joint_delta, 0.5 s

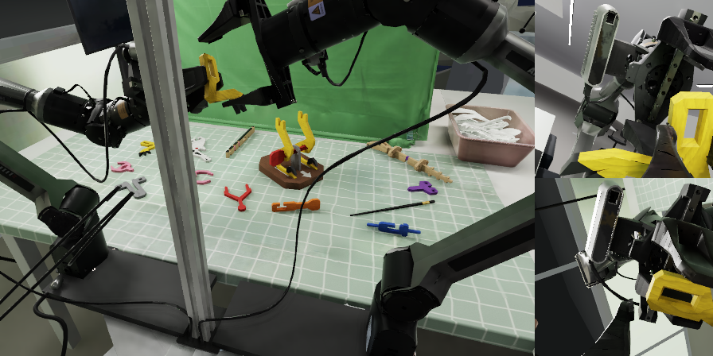R joints 88 54 -75 -4 51 104, 25 -19 413, 5 90 -44, -23 -42 -88, 80. L joints -68 51 -25 29 -54 -60, 30 9 398, -4 -89 46, -87 26 43, 26. Camera -390 -207 531, 81 25 -54, 29 -96 0

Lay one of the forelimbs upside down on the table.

R496515502502496504501 L500500500500500500474
